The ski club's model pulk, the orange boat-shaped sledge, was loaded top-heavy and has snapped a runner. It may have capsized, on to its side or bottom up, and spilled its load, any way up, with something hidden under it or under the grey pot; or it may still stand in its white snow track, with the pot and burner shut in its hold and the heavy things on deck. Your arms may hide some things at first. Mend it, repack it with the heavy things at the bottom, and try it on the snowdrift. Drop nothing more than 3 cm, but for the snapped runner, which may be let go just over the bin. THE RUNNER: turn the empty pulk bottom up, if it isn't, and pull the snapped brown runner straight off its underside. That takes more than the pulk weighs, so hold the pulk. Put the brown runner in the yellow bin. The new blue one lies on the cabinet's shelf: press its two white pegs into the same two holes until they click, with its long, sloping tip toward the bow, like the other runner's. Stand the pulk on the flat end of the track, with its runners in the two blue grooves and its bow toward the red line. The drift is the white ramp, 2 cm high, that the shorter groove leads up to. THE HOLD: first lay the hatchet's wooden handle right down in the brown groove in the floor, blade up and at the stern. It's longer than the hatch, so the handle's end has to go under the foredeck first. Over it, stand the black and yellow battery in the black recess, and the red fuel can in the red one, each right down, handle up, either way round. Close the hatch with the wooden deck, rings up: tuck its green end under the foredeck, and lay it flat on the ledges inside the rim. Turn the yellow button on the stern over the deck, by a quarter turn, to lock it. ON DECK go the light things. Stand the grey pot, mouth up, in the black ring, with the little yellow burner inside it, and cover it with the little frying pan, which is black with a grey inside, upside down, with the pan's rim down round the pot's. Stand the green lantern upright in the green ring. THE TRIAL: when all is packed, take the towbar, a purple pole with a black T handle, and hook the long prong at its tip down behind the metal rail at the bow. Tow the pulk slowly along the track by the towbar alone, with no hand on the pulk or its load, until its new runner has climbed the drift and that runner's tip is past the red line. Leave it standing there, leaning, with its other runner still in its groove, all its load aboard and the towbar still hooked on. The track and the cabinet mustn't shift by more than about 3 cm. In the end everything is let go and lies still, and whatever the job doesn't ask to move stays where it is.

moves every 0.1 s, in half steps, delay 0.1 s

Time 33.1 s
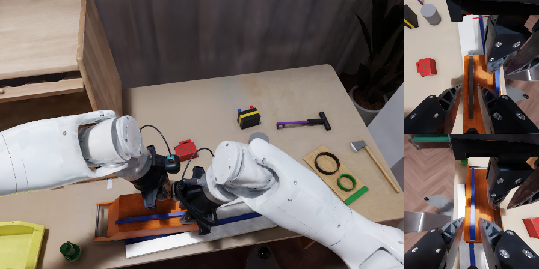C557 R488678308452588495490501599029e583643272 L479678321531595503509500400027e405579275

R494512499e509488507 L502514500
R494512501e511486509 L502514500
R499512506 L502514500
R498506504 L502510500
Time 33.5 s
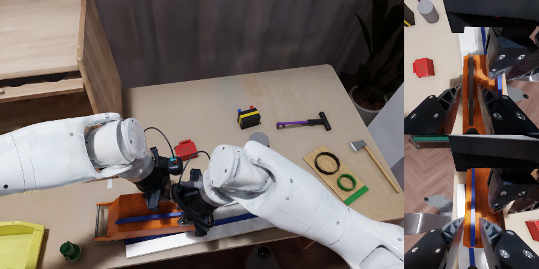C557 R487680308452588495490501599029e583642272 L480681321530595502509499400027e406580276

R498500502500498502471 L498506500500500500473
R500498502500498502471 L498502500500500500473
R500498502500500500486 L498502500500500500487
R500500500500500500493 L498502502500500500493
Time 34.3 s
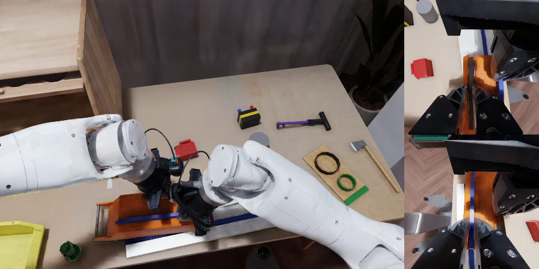C557 R486680308452587494489501599008e583642273 L480681321531595502509499400008e406581277

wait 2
L498498500
L498496500
L498488500
L498482502
L502468504
R504502502 L503456504
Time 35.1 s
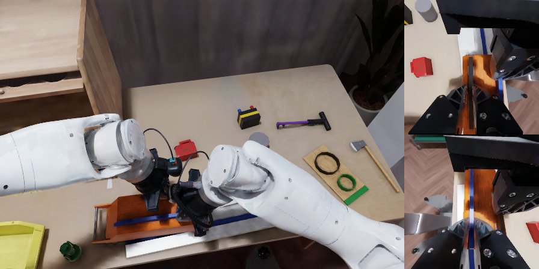C557 R486680307451587494488501599009e583642273 L479679320530596501509498400008e406579276

R506504503 L505454505
R506504503 L505462505
L506480499
L508490501
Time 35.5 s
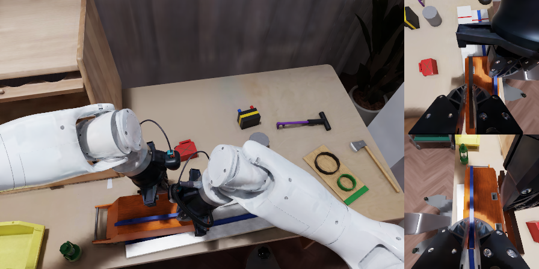C557 R486680308452587494489501599008e583642273 L478673321530595502509499400008e405576274

L506494499
L506494501
L506494501
L506494501
L504496500
L504498500
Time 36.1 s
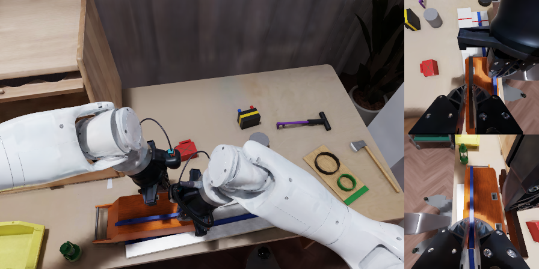C557 R486680308452587494489501599008e583642272 L479672321530595502509499400008e405576274

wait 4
R500500500500500500521 L486496502
R500500500500500500521 L471494505500502500493
R498498500500500500514 L444492511502504502493
L430488514502506502493
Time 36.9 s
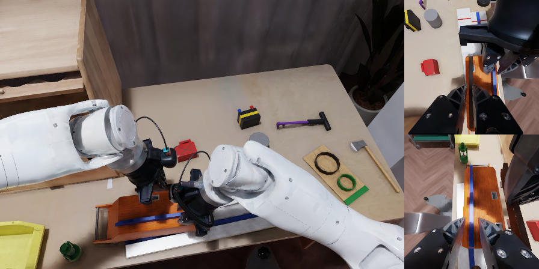C557 R487681308452588494489501599027e583642273 L474671321531595501506499400008e403575272

L436488514502504502493
R500492500e511484509 L437492508500504502493
R504486500e515480512 L429492503500506502493
R509486505 L423492505502504502493e468508466
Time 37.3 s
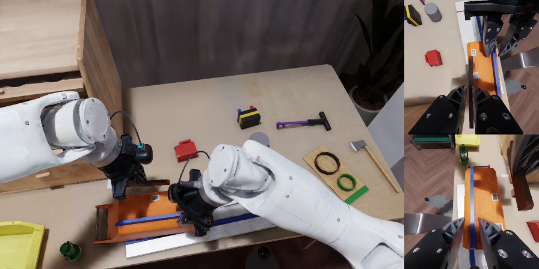C557 R487679308452588494489501599027e584640274 L458668323529596500500500400008e398573266

R506490503 L449494504e477510477
R512480499500500500533 L454500496500504500493
R518466500500500500533 L437502490500508500493
R522458505502500500519 L423502491500504502493
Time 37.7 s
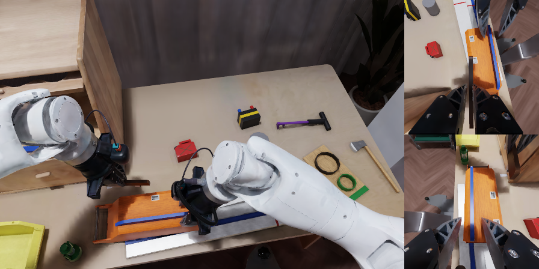C557 R489676308452588494489501599056e586638275 L449668322529596499496500400008e394574261

R515470506e521470509 L448500494
R511478505e519472508 L451502492500504500493
R514480504 L435502486500508500493
R512478499 L423504485500504502493e473520460
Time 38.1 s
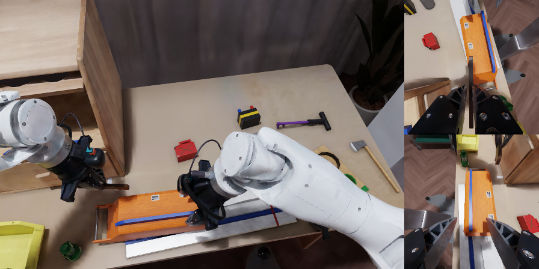C557 R492670308452587494489501599059e589634276 L437668320528596497491500400008e390575256

R508484503 L449502490e479518471
R502494500e517472508 L453506488500502500493
R497498496e519466512 L440506481500508502493
R497498496e526450519 L426508479500506502493
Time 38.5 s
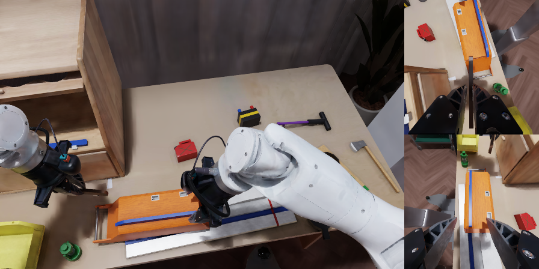C557 R492668308451587494488501599059e591632276 L423669316527596496486500401008e385577249

R498498496e531436524 L451504486
R513502508 L450506484500502500493
R509504505 L440508479502506500493
R511504507 L428510475500504502493
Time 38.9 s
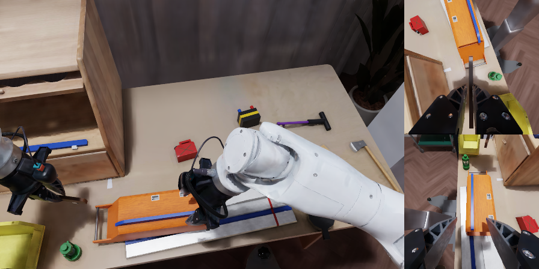C557 R492668308451587493488501599059e593627279 L413670313527596496483500402008e383579244

R509504507 L452506482
R507502505 L452508482500504502493e489518474
R506502503 L441512473502506502493
L435514468500504500493
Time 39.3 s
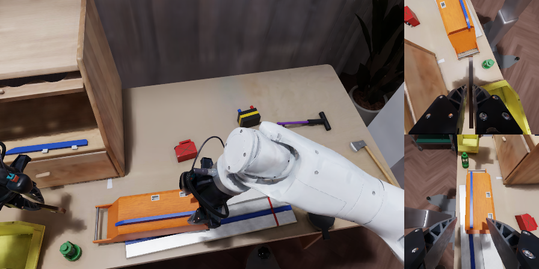C557 R493668309452588494489500599059e594625279 L400672307525597495478500403008e381582238

L456510479
L457512477500502500493
L448516463500506502493
L439520456500504502493
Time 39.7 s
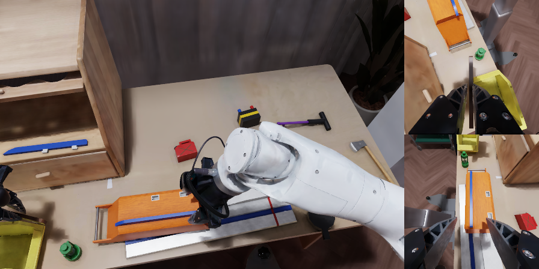C557 R493668309452588494489500599059e594624279 L392674302524597493474500403008e379584233

L461514473
L467514474500502500493
Re505486505 L467512472
Re505482505 L467514472500502502493
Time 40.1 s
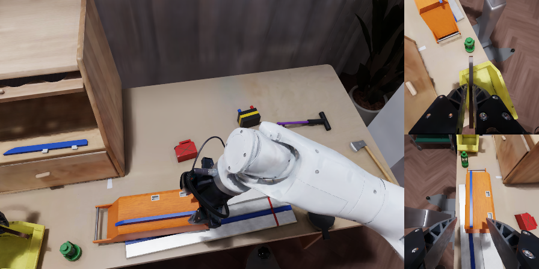C557 R493668308452587494489501599059e594624279 L384677296524597493472500404008e378587228

L474510481
L480508483
L484508486
L487506488500500500493
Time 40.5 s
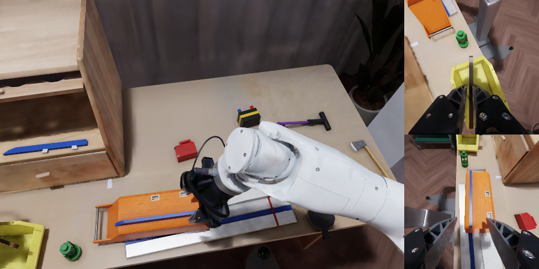C557 R493668309452588494489500599059e595622280 L380678293523597493470500405008e378588224

L487506488
L487506488500502500493
Re505482505 L487506488
Re505480507 L487506488
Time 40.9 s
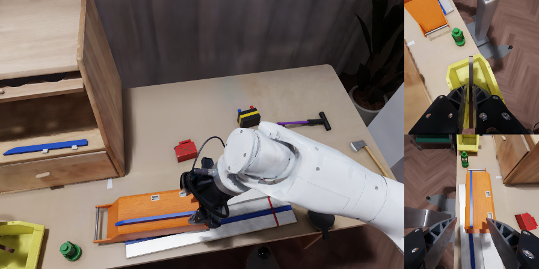C557 R493668308452587494489501599059e595621280 L378679291523597493469501405008e378589223

L491506491
L495504495
L496502498
L498502498
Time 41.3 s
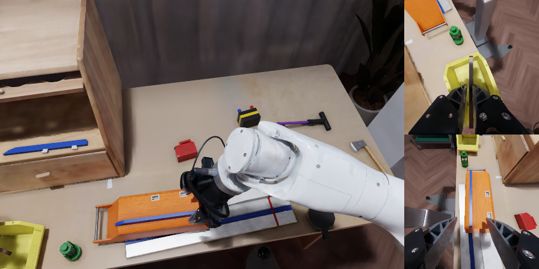C557 R493668309452588494489500599059e595620281 L377679291523597493469501405008e378589223

hold
hold
hold
hold
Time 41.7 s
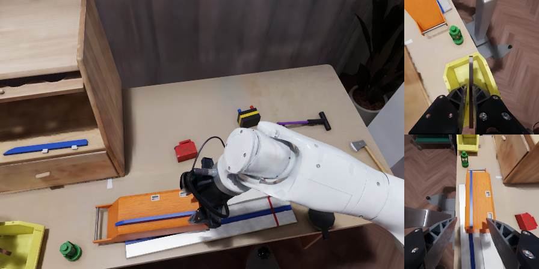C557 R493668309452588494489500599059e596620281 L377679290523597493469501405008e378589223

hold
L498510500
L498520500
L498534500498500502493
L500544502
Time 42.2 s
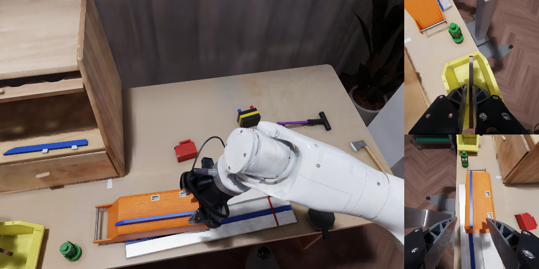C557 R493668309452588494489500599059e596619281 L376683291523597494470501405008e378589224

L500538498
L498528496
L498514498498500500523
L498504498498500500523
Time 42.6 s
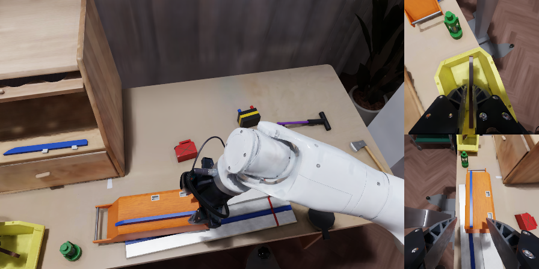C557 R493668309452588494489500599059e596619281 L376689291523597493470500405020e378589228

L500500500500500500516
hold
hold
hold
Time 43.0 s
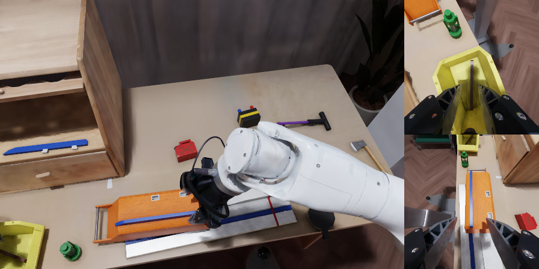C557 R493668309452588494489500599059e596619281 L376689291523597492470500405029e378589228

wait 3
L498488502
L496476503
L495440507
L493412507
L504420521506488497505
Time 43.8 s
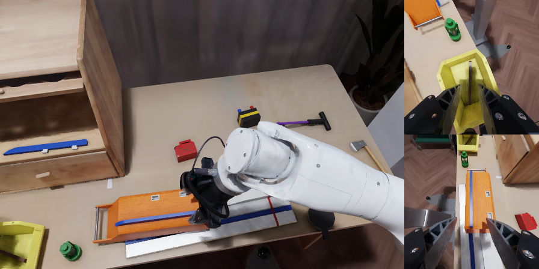C557 R493668309452588494489500599059e596619281 L375679290523597491470498405029e378589224

L513442526509478493505
L517468526509472489500
L518482530511466489500
L521488529509464489500
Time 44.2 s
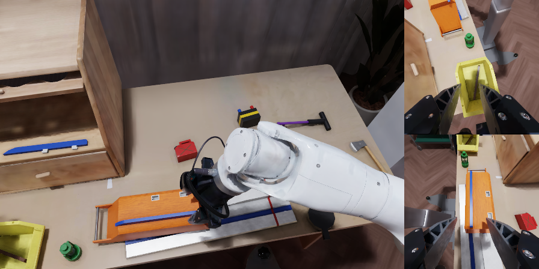C557 R493668309452588494489500599059e596619281 L379671296531595505495507400034e378591219

L523488529509466489500
L521488529511466489500
L521488529511464489500
L522488531511464489500
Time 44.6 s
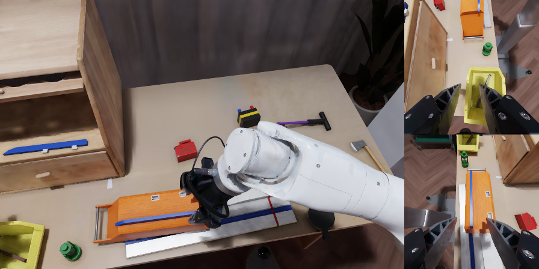C557 R493668309452588494489500599059e596619281 L383669302535592521523513404034e378594214

L522488531512466487500
L523488529510466487500
L521488529509464489500
L523486529511464489500
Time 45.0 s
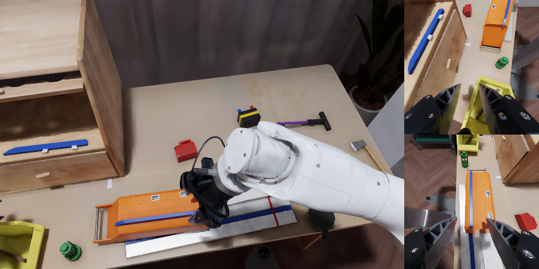C557 R493668309452588494489500599059e596619281 L386667308535587535546516413034e379597209

L523488529511466489500
L523488529509466489500e504500480
L523488527509466489500e504496482
L521492523509466489500
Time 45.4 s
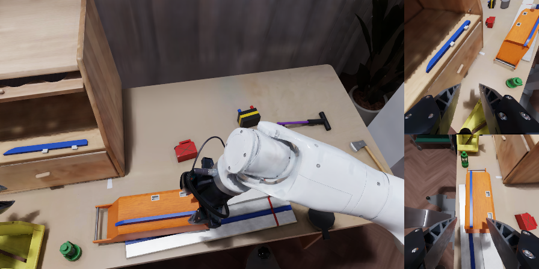C557 R493668309452588494489500599059e596619281 L391664314530581550569518430034e380599205

L523494523509466489500
L525492525507466489500
L525490525509466489500
L523490527509466489500
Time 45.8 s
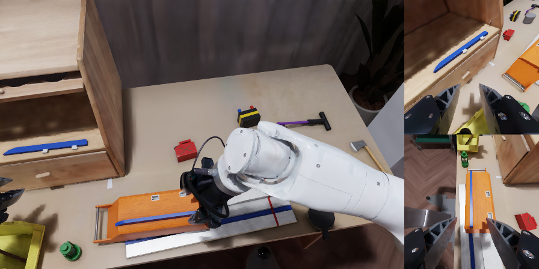C557 R493668309452588494489500599059e596619281 L394663320520575563587516453034e381601202

L525492525510466487500
L525490527509466489500
L525492525509466489500e494490513
L525488527509466489500e491482521
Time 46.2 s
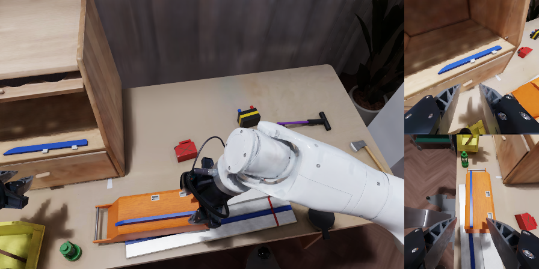C557 R493668309452588494489500599059e596619281 L399660327506568573598509484034e381601203

L524494521507470491500
L518496514505482495500
L515496512504486497500
L510494513505484495500
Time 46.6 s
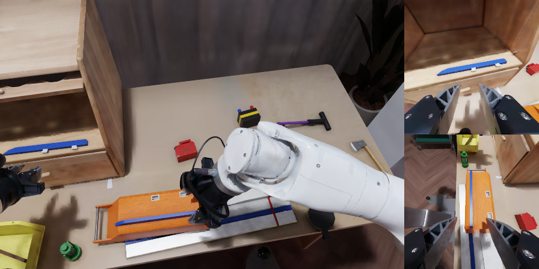C557 R493668309452588494489500599059e596619281 L401659330498565576600505499034e379599207

L515496512505486495500
L510494513504486497500
L509498507502492498500
L509496509502492498500
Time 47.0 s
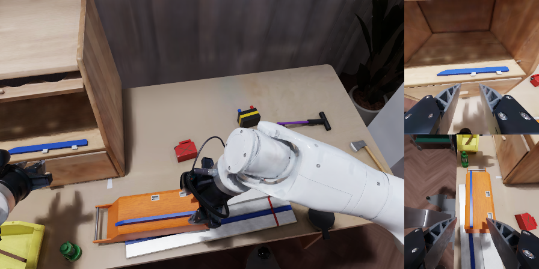C557 R493668309452588494489500599059e596619281 L403659332492563577600502508034e378596212

L509496511502486496500
L509496509502490496500
L506500503
hold
